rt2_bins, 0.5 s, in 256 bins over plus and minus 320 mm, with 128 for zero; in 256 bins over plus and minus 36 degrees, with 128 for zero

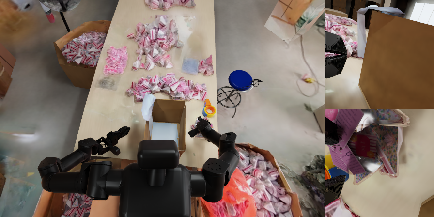R 551 -357 74, 52 -16 -84, 73 59 34, 52. L 413 212 256, 67 -66 -33, -44 0 -90, 0. Camera -96 -17 1546, 46 -1 -89, 1 -100 1

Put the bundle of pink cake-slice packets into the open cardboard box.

0 130 128 125 128 128 128 118 128 128 128 128 128 128 255
